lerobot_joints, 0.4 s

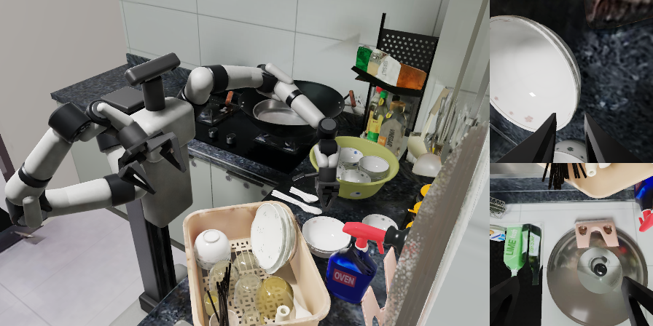R joints 52 95 134 -117 34 -66 -99, 322 -250 447, 78 2 -63, -1 100 2, 89. L joints -56 66 -60 -93 -29 -39 -43, 501 242 109, 20 -31 -93, -49 79 -37, 24. Torso joints 599. Base. Camera 852 -716 955, -47 68 -56, 82 57 0
{"right_j1.pos": 51.6, "right_j2.pos": 94.6, "right_j3.pos": 134.4, "right_j4.pos": -117.3, "right_j5.pos": 33.5, "right_j6.pos": -66.2, "right_j7.pos": -99.4, "right_grip.pos": 99, "left_j1.pos": -55.9, "left_j2.pos": 66.2, "left_j3.pos": -59.6, "left_j4.pos": -92.6, "left_j5.pos": -29.0, "left_j6.pos": -38.9, "left_j7.pos": -42.6, "left_grip.pos": 27, "t1.pos": 598.9, "forward.pos": 0.0, "left.pos": 0.0, "turn_left.pos": 0.0}

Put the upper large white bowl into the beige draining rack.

{"right_j1.pos": 51.6, "right_j2.pos": 94.6, "right_j3.pos": 134.4, "right_j4.pos": -117.3, "right_j5.pos": 33.5, "right_j6.pos": -66.2, "right_j7.pos": -99.4, "right_grip.pos": 99, "left_j1.pos": -53.0, "left_j2.pos": 63.0, "left_j3.pos": -59.5, "left_j4.pos": -90.5, "left_j5.pos": -32.0, "left_j6.pos": -37.8, "left_j7.pos": -41.2, "left_grip.pos": 24, "t1.pos": 598.9, "forward.pos": 0.0, "left.pos": 0.0, "turn_left.pos": 0.0}
